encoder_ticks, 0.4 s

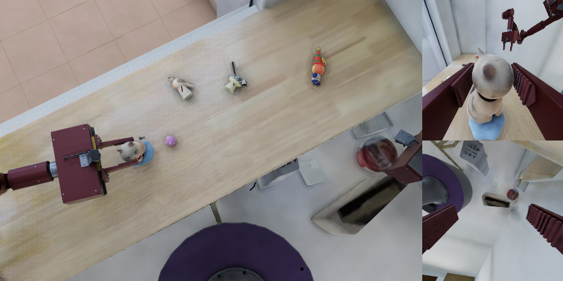R joints 155 -36 -112 -116 80 127 6, 317 -417 82, 0 1 -100, 63 -78 -1, 92. L joints 57 58 -68 -96 -119 63 79, 406 202 122, 11 -99 -3, -99 -11 3, 45. Camera 224 45 1044, 19 -3 -98, -13 -99 0
3812,1639,775,727,2964,3496,2111,92,2699,2703,1272,961,691,2760,2942,45

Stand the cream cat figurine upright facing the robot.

3812,1639,775,727,2964,3496,2111,92,2721,2741,1248,1001,698,2793,2982,34
